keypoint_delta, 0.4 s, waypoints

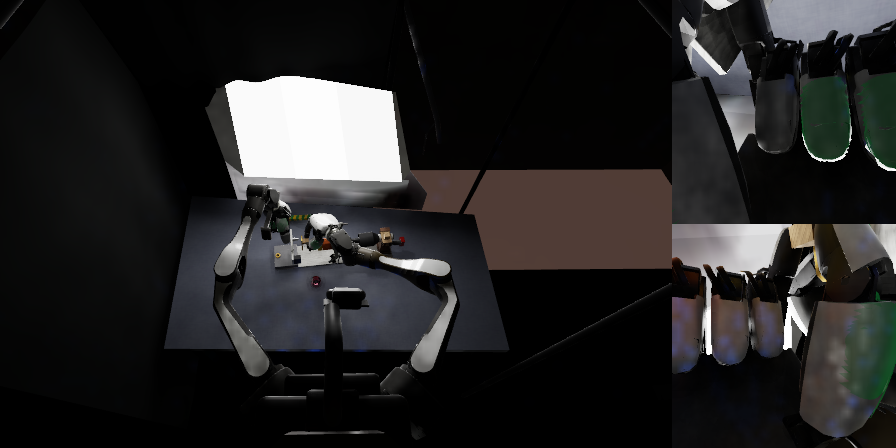R -95 1170 681, -84 54 -8, 9 -1 -100, 16, tips 30 94 69, 32 52 72, 19 75 5, 35 73 -7, 50 72 -24. L -164 1154 675, 68 54 -49, -12 74 66, 18, tips 39 -99 65, 37 -55 68, 19 -76 8, 34 -74 -5, 46 -74 -24. Camera 1294, 1 84 54, 100 -1 0

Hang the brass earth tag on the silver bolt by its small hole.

R491500499500500483497500515t500500500r500500500 L500500500502487488498513512t500500500i500500500l500500500
